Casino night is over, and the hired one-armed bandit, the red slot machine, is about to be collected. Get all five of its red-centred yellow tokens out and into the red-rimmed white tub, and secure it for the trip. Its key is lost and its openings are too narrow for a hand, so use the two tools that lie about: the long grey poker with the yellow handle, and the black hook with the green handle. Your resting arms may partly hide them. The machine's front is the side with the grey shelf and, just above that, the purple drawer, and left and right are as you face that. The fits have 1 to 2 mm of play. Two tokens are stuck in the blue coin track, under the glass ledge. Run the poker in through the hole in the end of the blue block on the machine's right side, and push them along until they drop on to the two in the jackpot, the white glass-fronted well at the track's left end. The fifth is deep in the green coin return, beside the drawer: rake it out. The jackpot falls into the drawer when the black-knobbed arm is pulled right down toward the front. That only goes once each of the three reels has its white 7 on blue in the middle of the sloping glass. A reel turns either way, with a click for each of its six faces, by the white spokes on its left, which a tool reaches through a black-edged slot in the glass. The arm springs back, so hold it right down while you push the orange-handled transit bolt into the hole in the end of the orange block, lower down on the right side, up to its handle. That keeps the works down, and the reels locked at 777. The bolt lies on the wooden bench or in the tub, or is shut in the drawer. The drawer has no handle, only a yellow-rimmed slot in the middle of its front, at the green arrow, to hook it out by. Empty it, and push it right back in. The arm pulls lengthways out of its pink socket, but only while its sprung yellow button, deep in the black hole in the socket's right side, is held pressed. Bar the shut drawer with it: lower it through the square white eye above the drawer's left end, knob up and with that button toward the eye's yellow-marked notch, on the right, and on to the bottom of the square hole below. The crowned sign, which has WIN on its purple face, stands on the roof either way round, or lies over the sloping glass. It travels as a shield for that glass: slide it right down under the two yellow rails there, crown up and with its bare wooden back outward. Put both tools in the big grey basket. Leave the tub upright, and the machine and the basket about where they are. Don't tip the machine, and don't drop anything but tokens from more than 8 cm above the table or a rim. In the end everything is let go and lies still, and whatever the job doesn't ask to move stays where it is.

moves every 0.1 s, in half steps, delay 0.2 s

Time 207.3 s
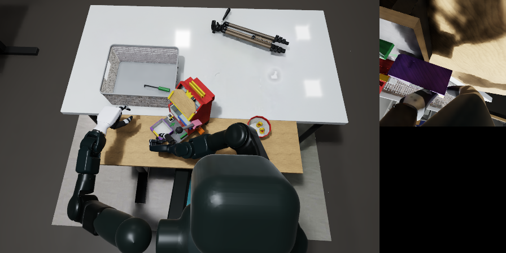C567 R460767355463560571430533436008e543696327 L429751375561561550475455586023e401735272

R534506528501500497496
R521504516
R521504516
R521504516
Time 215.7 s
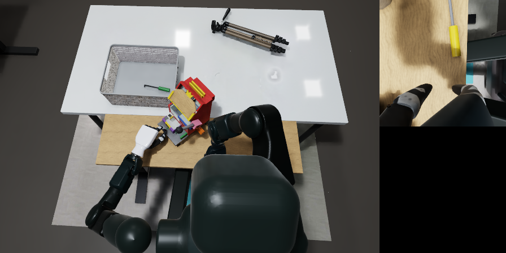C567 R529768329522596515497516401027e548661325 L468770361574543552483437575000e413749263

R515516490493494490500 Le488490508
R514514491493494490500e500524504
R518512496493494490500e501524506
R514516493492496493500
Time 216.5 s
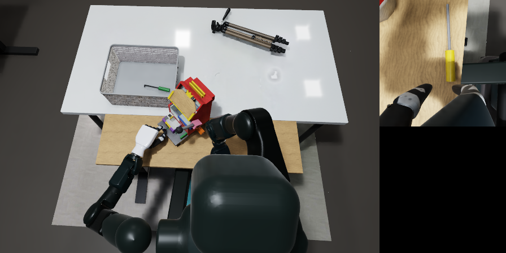C567 R538773327537593508507506400027e546669327 L468770361574542552483436575000e412747264

R511510495495496494500 Le490490507
R505506496
R501504497
hold
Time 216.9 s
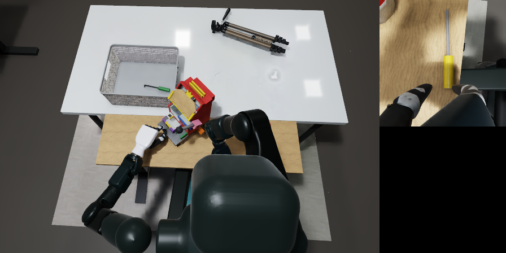C567 R540774327541591506509503400027e544671327 L468770361574542553483437575000e411746265

hold
R519514493 L508504507
R534528488 L517506512
R533538486 L528504520
R525538488 L534504524
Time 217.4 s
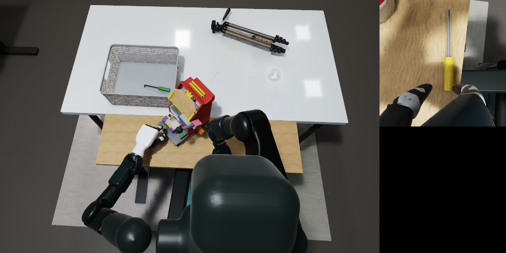C567 R542776327541591507511503401027e544673327 L469770362574542553483436575000e411746266

R512540492e522540509 L538502528
R506538495e520542508 L538502528
R502526495 L537500526
R502512495 L535500525
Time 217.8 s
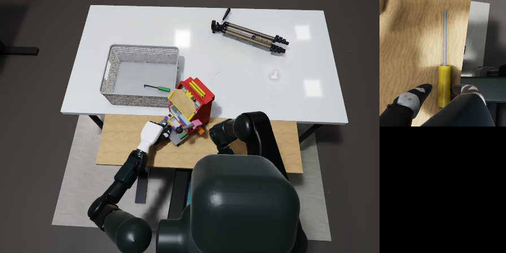C567 R546782325542591507512502401027e547678328 L473770366574541553482436575000e415748270

R499502498500500500469 L528502520
R500500500500500500469 L522502514
R498472501500500500488 L514502506
R498448501500500500488 L508504503
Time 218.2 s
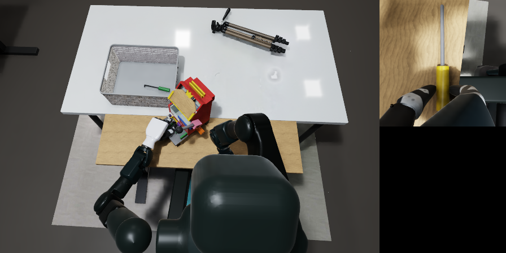C567 R546785325541591506511502401017e549680329 L479769371574541553482436575000e419749275

R500452504502500499488 L503506501
R498456510 L495502494
R498458505 L489500487
R497458504 L487498486
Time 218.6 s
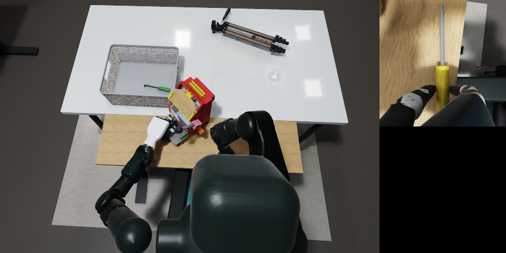C567 R547779324542591506511501401017e549675328 L480769372574541553482436575000e420749275

R498464505 L485504487
R500474504 L488502490
R499484503 L488502490
R498492501 L488500490
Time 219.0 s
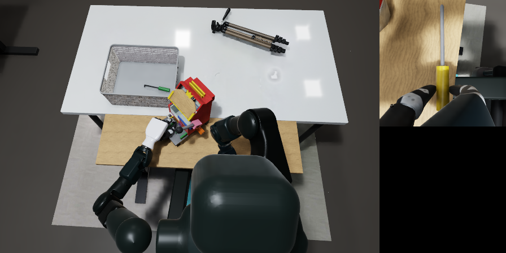C567 R547774324542591506511501401017e549670328 L479768370574541553483436575000e418749274

R497494499 L488500488
R497496499 L488500488
R497496499 L487502486
R498496501 L488502490
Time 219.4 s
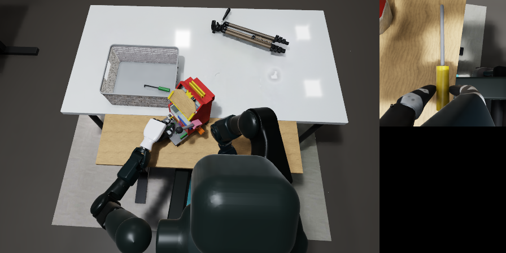C567 R547773325542591506511502401017e549669328 L477768368574541553483436574000e416748272

R498496501 L495504494
R497496499 L498504496
R497496499 L500502496
R498496501 L501502497
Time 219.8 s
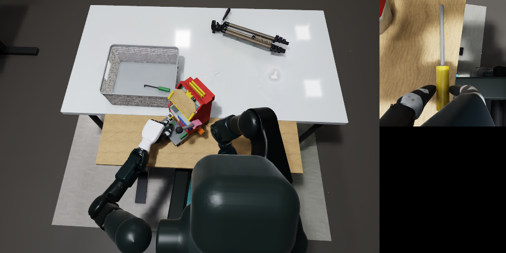C567 R547773325542591506511502401017e549669327 L475767367574542553483436575000e415748271

R498496501 L501504497
R498496501 L499504498
R497496499 L501504497
R497496499 L501504497
R498496501 L499504498
L499504498
L501504497
L501504497
L499504498
L499504498
L499504498
L501504497
hold
R496488497496514506490
R492474493495530512490
R496468497495538512490
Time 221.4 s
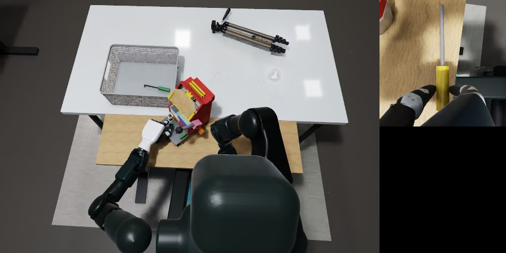C567 R546772324541591505509501400017e551668327 L475767367574542553483436575000e415748271

R501466502495538512490
R501470502496538511490
R503472501498540510490
R503474501500540509490
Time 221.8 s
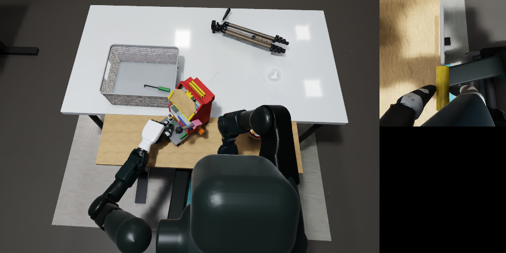C567 R544766322533594490485495401017e559665328 L475768367574542553483436575000e415748271

R503476501500538509490
R503476501502538508490
R503478501502540508490
R504478498501540506490e540472487
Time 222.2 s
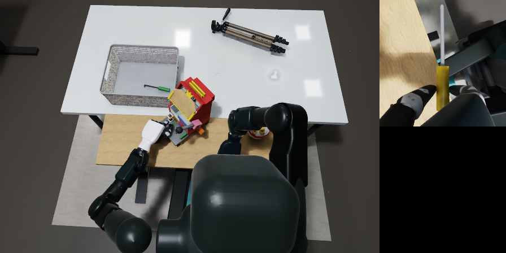C567 R543761322524595481458492409017e569661327 L475768367574542553483436575000e415748271

R504480498501540506490e538472486
R505480502504538503490
R504482500502538504490
R506482499501538502490
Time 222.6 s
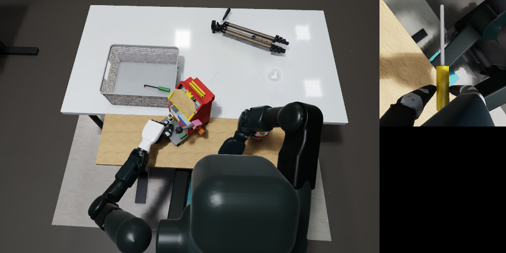C567 R542757321513596475435489425017e576657325 L475768367574542553483436575000e415748271

R508484498501540502490
R508486498500540500490
R508486498500540500490
R506486499500538500490
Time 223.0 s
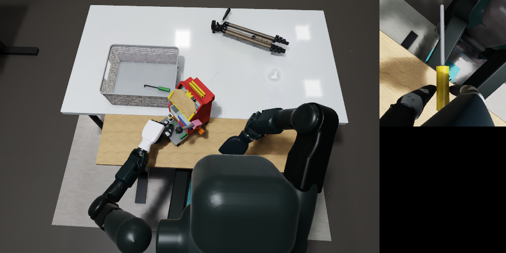C567 R541754321505596473419488443017e583654322 L475768367574542553483436575000e415748271

R505486497499538498490
R506488499499540498490
R505488497499538498490e544494481
R507490496498538496490e548500479
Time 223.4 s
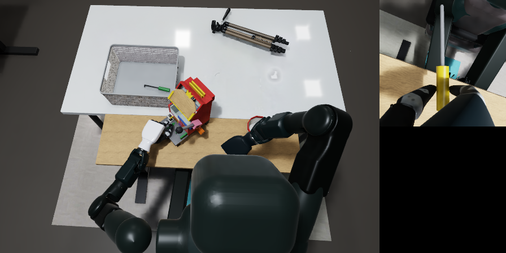C567 R541751320496596471405488472017e590650319 L475768367574542553483436575000e415748271

R503490496495540498490
R505492497495540498490
R505492497496538495490
R507494496493536495490e540508483
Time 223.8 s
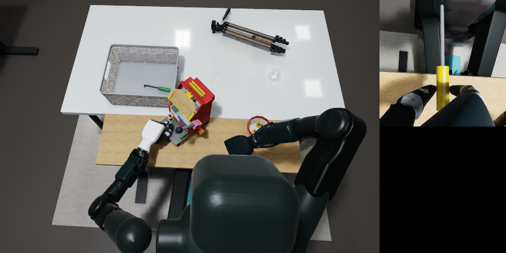C567 R542749320490595471401489500017e597649315 L475768367574542553483436575000e415748271

R504494498493536495490e543516483
R503496496490540498490
R510500493488538495490
R504498494490534494490 L488482479505500487514
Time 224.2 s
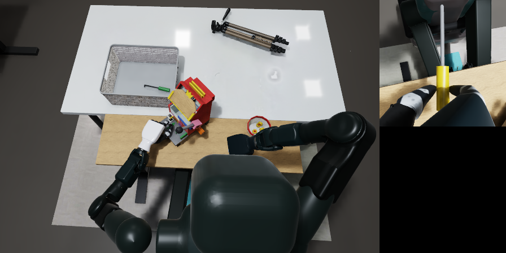C567 R542746320484594470404493528017e602649313 L475768367574542553483436575000e415748270

R503498496490530494490e520512495 L477466458507502474511
R503498496493520495490e522516494 L475474457507500477506
R504502498492522497490 L475474454505498478515
R508506494487528495490 L484460448507498472515
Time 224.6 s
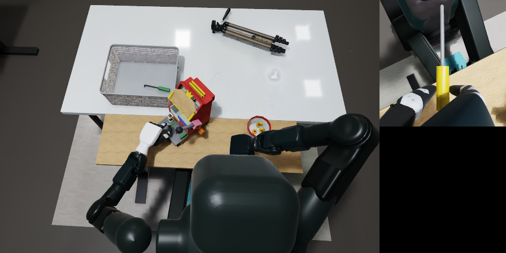C567 R542745319481593468413499549017e604649311 L473764362579532553477436573005e414748266

R503502496489522496490 L485464452506496475509
R501500497491520495490 L490464452506496475519
R502500499491524495490 L497454448507496472518e492496455
R502500499491522495490 L501456451507496474510e491496460
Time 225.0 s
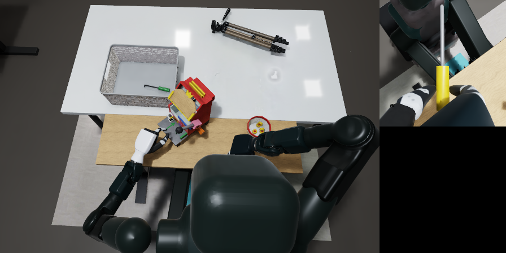C567 R543745319476590464423505564017e606650311 L471756353582516555465437570019e412749257

R501500497488522495490 L509456454507496477520
R499500498487524495490 L512452456507492472519
R500500500489518496490 L515454462507494474510
R500500500487522495490 L523454473507494470511
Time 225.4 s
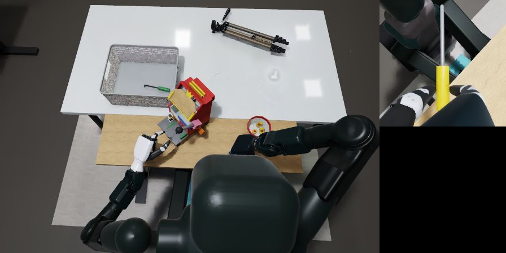C567 R543745318471588462436512576017e605650311 L472746344582497558453440565041e412749249

R500500500481530494490 L529444482511492463510
R499502503489516496490e476484505 L522460489507494474506
R499502503489516496490e474482506 L527472509507496479500e531518523
R498498501484526494490 L534468528508498476500e542524546
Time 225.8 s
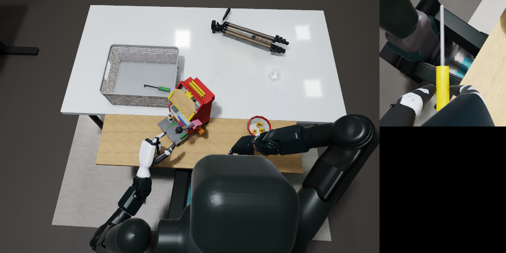C567 R543745317466584458451522584017e604649311 L476737339577477559439447559051e420754245

R497498504481528494490 L549468536506500481500
R497502504478528495490 L547470537505500491500
R497502504479528497490 L527482524
R499504503476528496490e478492509 L512490510
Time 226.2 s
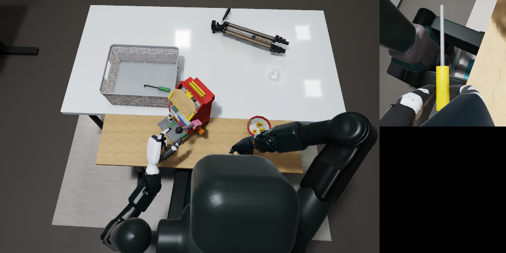C567 R542744317460580455466533588017e602647312 L482732343573466560432453556051e426757249

R498504501474528497490e478494509 L502498504
R497504504476526496490
R494502505476526501490
R495506504473526500490
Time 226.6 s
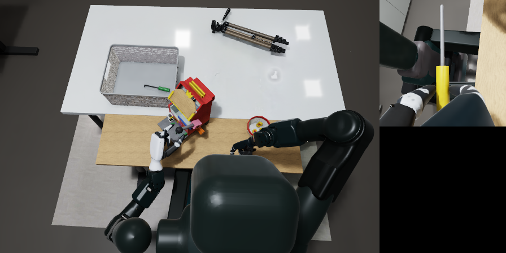C567 R541744317449571451488550585017e599647313 L485730346572464559431453556051e429759253

R496508502471526501490 Le492496506
R496508502472526502490 Le490496507
R496508502472528502490e495516512
R496508502470528503490e495516512
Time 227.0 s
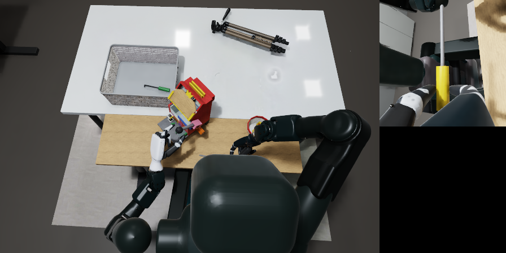C567 R539743318438561450503565576017e599649314 L485730346573465559432453556051e429758253

R496510502472524502490
R495510503470524503490
R495512503470526506490
R495514504470526506490
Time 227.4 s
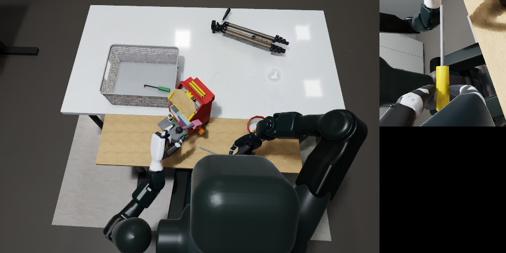C567 R537743319426549453514579560017e599652316 L485730346573465559432453556051e428758254

R497512504470526506490
R495512504470526508490
R494512505471526510490
R492512506471526510490
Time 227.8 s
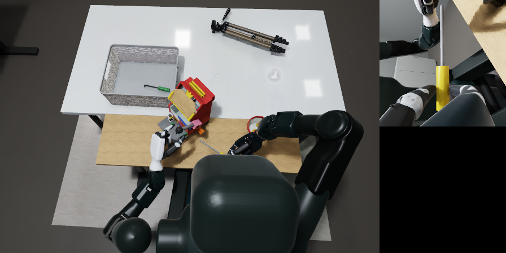C567 R535743320417537459518588543017e600656317 L485730346573465559432453556051e428758254

R493512508471526510490
R491512509472526511490
R491512509479518508490
R494510505488510503490
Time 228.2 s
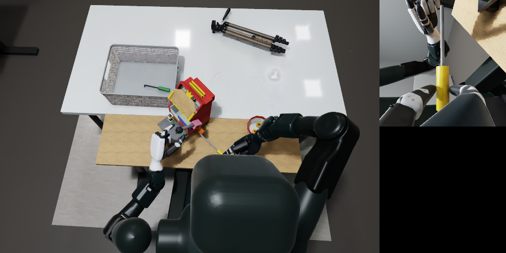C567 R531743323407522471517597520017e602663319 L485730346573465559432453556051e428758254

R492506506492504502490e483506511
R490504507492504502490e481502511
R490506507
R487504506496502502490
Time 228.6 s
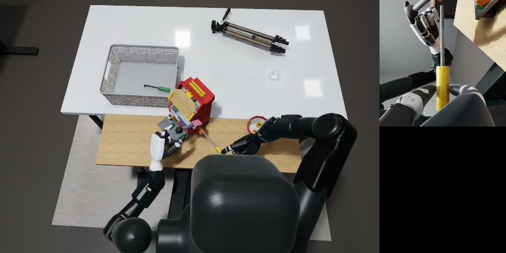C567 R530744325404517478515598510017e602666320 L485730346573465559432453556051e428758254

R490504503
R496504497
R498502496
R498502496
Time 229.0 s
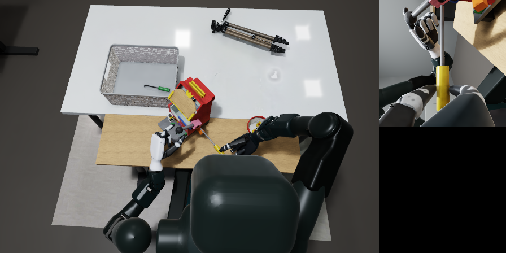C567 R529744327403517480515598509017e600667321 L485730346573465559432453556051e428758254

R498502496
R498502496
R498502496
R498502496
R498502496
R498502496
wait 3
R495502504 L506498504
R491502509 L512498505
R492502506 L511498504
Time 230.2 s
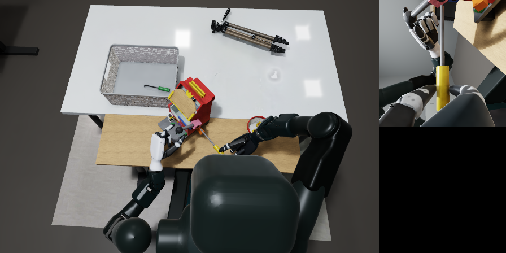C567 R528744327403516479515599508017e599667321 L485730346572465560432453556051e428758254

R492502506 L512496505
R493504508 L514498506
R495502507 L514496506
R494502505 L510498502
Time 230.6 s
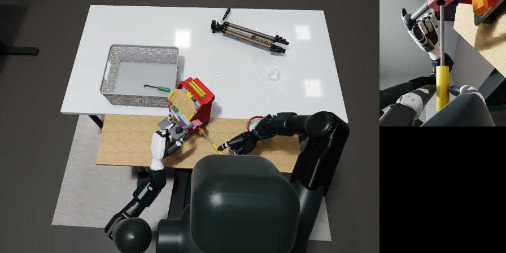C567 R527744329403516480515599508017e598668322 L486730347572465560431454556051e429758255

R491500509 L504500500
R494500505e483498506 L504502500
Re487498504 L504502500
L504502500
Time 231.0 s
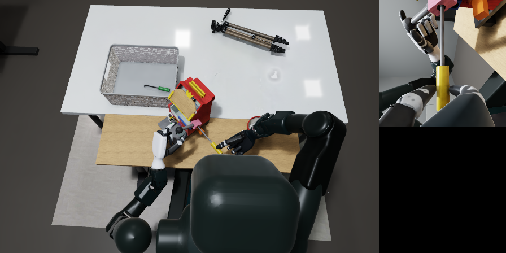C567 R525744330403516480514599508017e596668323 L487729348572464560431454555051e430759256

L504500498
L505500497
L504500498
L504502500
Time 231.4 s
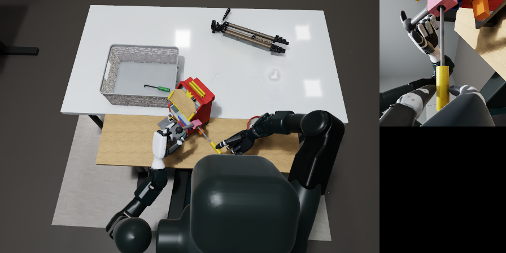C567 R525744330403515480514599508017e595668323 L487729348572464560431454555051e430759256

L504502500
L504500498
L504500498
L504500498
L504500498
L505500497
R499502503 L506500499
R496502506 L506500499
R496502506 L504500500
R495502507
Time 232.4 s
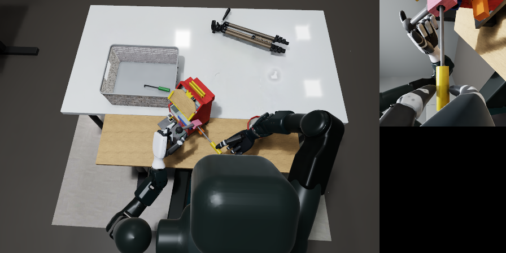C567 R525744330403516479514599508017e595668323 L487729348572465560431454556051e430759256

R496502506 L502500499500500500460
R495500504 L502502499500500500460
R497500504 L502502499500500500470
R497500504 L502500499500500500478
